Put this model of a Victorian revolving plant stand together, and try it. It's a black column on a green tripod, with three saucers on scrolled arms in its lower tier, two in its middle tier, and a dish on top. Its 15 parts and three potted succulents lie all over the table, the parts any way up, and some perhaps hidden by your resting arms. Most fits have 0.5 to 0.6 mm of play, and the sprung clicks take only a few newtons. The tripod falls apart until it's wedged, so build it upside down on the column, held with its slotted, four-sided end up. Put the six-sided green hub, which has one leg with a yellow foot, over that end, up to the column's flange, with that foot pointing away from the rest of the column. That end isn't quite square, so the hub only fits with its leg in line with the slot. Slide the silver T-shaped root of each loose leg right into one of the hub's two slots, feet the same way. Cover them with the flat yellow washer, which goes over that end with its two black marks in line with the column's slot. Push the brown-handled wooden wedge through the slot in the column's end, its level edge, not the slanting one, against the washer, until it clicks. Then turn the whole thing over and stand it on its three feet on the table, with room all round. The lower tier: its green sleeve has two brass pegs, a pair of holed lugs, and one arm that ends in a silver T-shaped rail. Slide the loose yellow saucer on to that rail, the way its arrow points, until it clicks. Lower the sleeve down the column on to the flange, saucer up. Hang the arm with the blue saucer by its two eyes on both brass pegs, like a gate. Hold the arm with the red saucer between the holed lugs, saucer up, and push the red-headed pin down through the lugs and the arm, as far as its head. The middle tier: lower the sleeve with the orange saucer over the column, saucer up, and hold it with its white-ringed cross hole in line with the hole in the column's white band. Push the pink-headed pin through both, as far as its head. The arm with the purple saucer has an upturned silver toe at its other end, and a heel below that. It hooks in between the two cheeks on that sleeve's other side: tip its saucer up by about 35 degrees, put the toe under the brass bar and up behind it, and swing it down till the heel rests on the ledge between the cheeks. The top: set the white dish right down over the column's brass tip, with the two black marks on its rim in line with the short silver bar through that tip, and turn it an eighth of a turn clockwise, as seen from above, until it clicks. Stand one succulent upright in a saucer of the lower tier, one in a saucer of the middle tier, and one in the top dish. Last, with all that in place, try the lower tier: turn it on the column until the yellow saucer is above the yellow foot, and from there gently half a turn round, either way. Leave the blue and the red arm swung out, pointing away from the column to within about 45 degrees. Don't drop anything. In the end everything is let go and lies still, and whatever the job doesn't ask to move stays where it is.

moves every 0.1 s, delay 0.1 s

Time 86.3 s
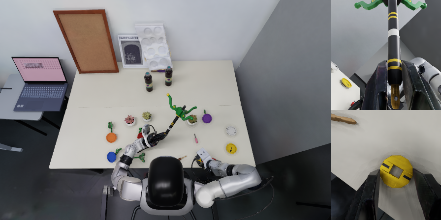C563 R554757295468587538579502562037e584673265 L506708318584450520474431433015e446725268

hold
R501497499
R501494499
R499490504
R496486510
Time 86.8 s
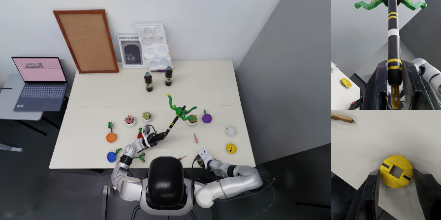C563 R555756295469587538579501562037e585672263 L506708318584450520474431433015e446725268

R497482514
R497479517
R497486510
R497494503
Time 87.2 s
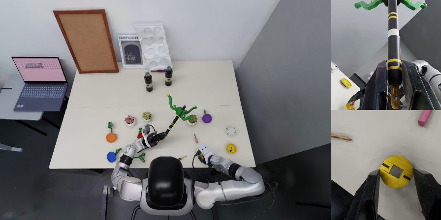C563 R555750300469587539579501562037e586671259 L506708318584450520474431433015e446725268

R497498501
R496497503
R496497504
R496496504
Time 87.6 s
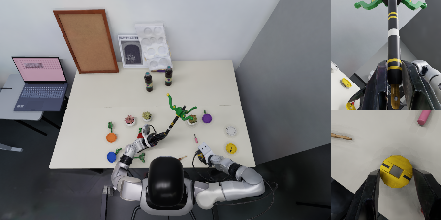C563 R556750300469588537579502562037e586671259 L506708318584450520474431433015e446725268

R497497503
R498498502
hold
hold
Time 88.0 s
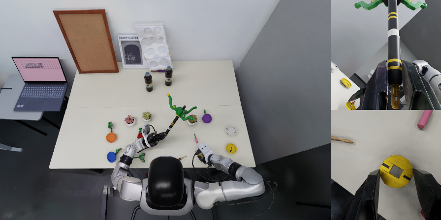C563 R555749300468587538579502562037e586672257 L506708318584450520474431433015e446725268

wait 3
R502489494502499502490 L501500505502497501490
R504477487504498504490 L502500510505494502490
R500468484505493506490 L503501516508489503490
R497467483504488504490 L503503520508486503490
R496471491505489502490 L502503517507488503490
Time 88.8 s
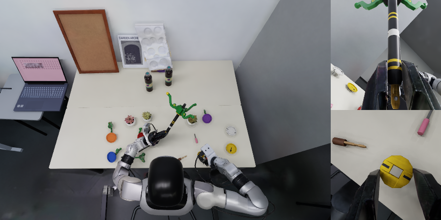C563 R554741297459581542577507563037e589680242 L508708321583449523480434427015e448726269

R492469498508489504490 L499501520508486503490
R486467500508487507490 L497499523508485502490
R487471500507489507490 L496499521507486501490
R485470499508488508490 L493499523508484502490
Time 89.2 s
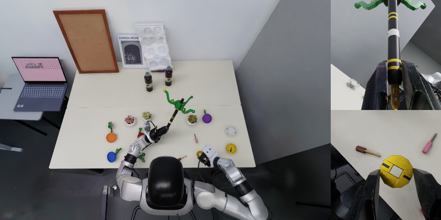C563 R550730296447574542567506574037e588682234 L508708328580448531493441420015e452727270

R484467497509487510490 L491498525509482502490
R489476498508490507490 L493498519507487501490
R488478497508490507490 L489497517507486501490
R485477496509489509490 L485496516508484501490
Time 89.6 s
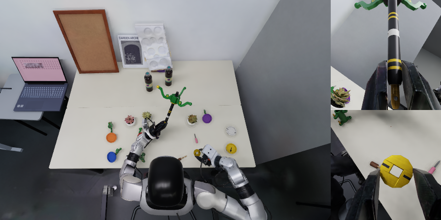C563 R544719296433562541555505583037e587684232 L505707335573445541508448415015e455728271

R481473497512486512490 L474491514509480501490
R480475498512485513490 L465488510509478502490
R480478500511485513490 L460487503509478503490
R481479502509485513490 L459486500509478503490
